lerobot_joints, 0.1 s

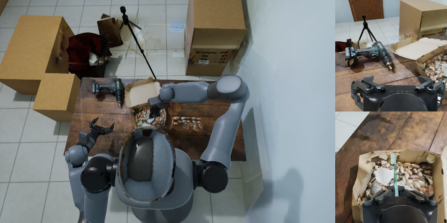R joints -141 -72 82 95 55 -14 -35, 353 82 83, -20 40 -90, 89 46 0, 7. L joints 108 -80 -73 -135 -13 34 43, 307 340 156, 79 -19 -58, -25 -97 -3, 103. Camera -8 -49 1211, 34 1 -94, 4 -100 0
{"right_j1.pos": -141.0, "right_j2.pos": -72.0, "right_j3.pos": 82.3, "right_j4.pos": 95.5, "right_j5.pos": 55.1, "right_j6.pos": -14.2, "right_j7.pos": -34.8, "right_grip.pos": 7, "left_j1.pos": 108.0, "left_j2.pos": -79.8, "left_j3.pos": -73.3, "left_j4.pos": -135.2, "left_j5.pos": -12.8, "left_j6.pos": 33.7, "left_j7.pos": 43.4, "left_grip.pos": 100}

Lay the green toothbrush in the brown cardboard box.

{"right_j1.pos": -144.6, "right_j2.pos": -72.6, "right_j3.pos": 82.1, "right_j4.pos": 93.1, "right_j5.pos": 52.8, "right_j6.pos": -13.8, "right_j7.pos": -34.0, "right_grip.pos": 0, "left_j1.pos": 108.0, "left_j2.pos": -79.8, "left_j3.pos": -73.3, "left_j4.pos": -135.2, "left_j5.pos": -12.8, "left_j6.pos": 33.7, "left_j7.pos": 43.4, "left_grip.pos": 100}
